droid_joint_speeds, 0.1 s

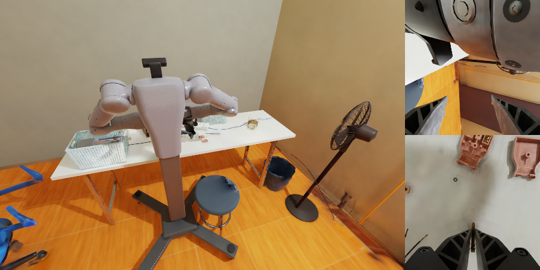R joints -65 -36 24 -117 134 -44 -82, 260 -199 31, 4 -14 -99, -96 -28 0, 3. L joints 55 -54 -5 -117 -131 19 22, 154 -176 172, -17 -89 -43, 1 -44 90, 48. Camera -785 19 783, 79 -24 -56, -28 -96 0

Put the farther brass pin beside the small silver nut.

[-0.02, -0.04, -0.04, 0.07, 0.01, 0.00, 0.07, 1.00, 0.00, 0.00, 0.00, 0.00, 0.00, 0.00, 0.00, 0.38]
